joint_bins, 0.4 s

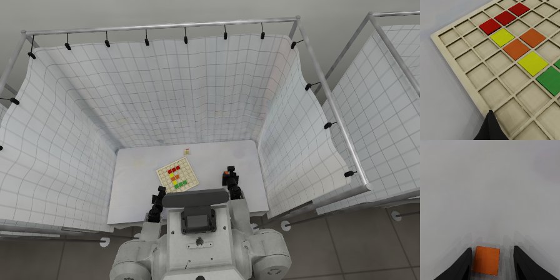R joints 26 -1 4 111 -6 -32 -3, 450 -172 20, 79 8 -60, 3 -100 -9, 40. L joints -38 14 -1 -118 -1 26 7, 358 239 19, 78 -13 -62, -24 -96 -11, 0. Camera 37 -30 1355, 44 -3 -90, -7 -100 0

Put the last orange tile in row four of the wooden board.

127 122 131 125 120 131 123 113 128 128 128 128 128 128 128 0
